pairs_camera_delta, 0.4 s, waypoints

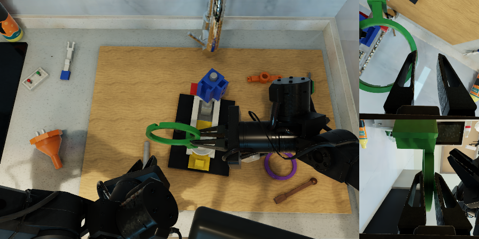R 32 34 531, -95 4 30, -8 92 -38, 10. L -63 77 522, 16 -46 87, -88 33 34, 19. Camera 706, 0 -36 -93

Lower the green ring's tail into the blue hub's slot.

R: position x=+5 y=-24 z=-18 rotation rx=+29.0 ry=+4.5 rz=-0.3 grip=-10 | L: position x=+0 y=+0 z=+0 rotation rx=+0.0 ry=+0.0 rz=+0.1 grip=+1
